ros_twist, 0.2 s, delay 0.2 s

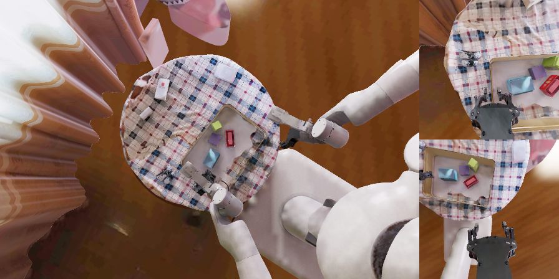R 264 -199 161, 31 4 -95, 13 -99 0, 70. L 432 94 41, 47 -5 -88, -10 -100 0, 30. Camera 397 72 1423, 6 -9 -99, -85 -53 -1

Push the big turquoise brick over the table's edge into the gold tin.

right_twist: {linear: {x: 0.000, y: 0.000, z: 0.000}, angular: {x: 0.00, y: 0.00, z: 0.00}}
right_gripper: {position: 0.070}
left_twist: {linear: {x: -0.048, y: 0.057, z: 0.186}, angular: {x: -0.01, y: -0.03, z: -0.04}}
left_gripper: {position: 0.070}
